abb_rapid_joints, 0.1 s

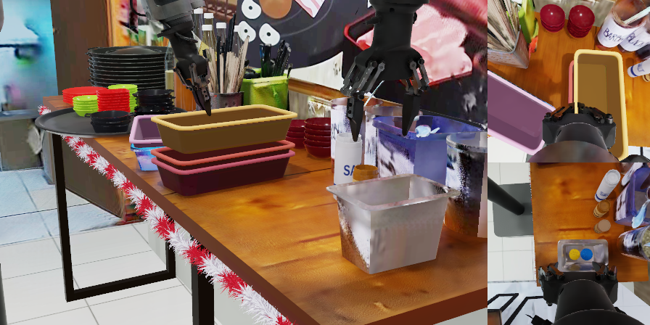R joints 72 46 -137 70 51 2 -68, 529 -444 194, 0 9 -100, 100 -5 0, 84. L joints 152 49 -112 -103 -159 18 -66, 498 77 137, 27 -17 -95, 11 -97 21, 9. Camera -29 -1101 392, 44 85 -27, 89 -46 0
T_ROB_R: MoveAbsJ [71.9,45.8,-136.8,69.8,50.7,1.9,-67.7], vmax, fine, tool0;
T_ROB_R: g_MoveTo 84.4;
T_ROB_L: MoveAbsJ [151.5,48.6,-111.5,-102.9,-159.1,17.6,-65.8], vmax, fine, tool0;
T_ROB_L: g_MoveTo 8.9;

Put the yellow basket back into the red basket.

T_ROB_R: g_MoveTo 85.0;
T_ROB_L: MoveAbsJ [153.0,48.7,-110.8,-102.6,-157.2,17.0,-64.5], vmax, fine, tool0;
T_ROB_L: g_MoveTo 0.0;
